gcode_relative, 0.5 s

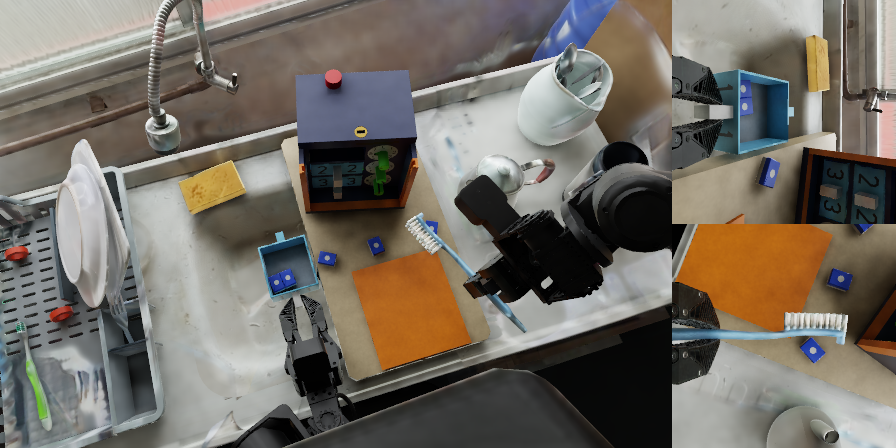R 268 -261 106, 15 4 -99, 37 -93 2, 8. L 335 26 12, 88 0 -48, 0 -100 0, 14. Camera 151 12 874, 33 -10 -94, -29 -96 0

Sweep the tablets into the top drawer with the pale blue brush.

T1 G91 G1 X12.4 Y128.7 Z-6.4 A-0.4 B-0.1 C-17.1 S0.0
T2 G91 G1 X0.0 Y0.0 Z0.0 A0.0 B0.0 C0.0 S0.0
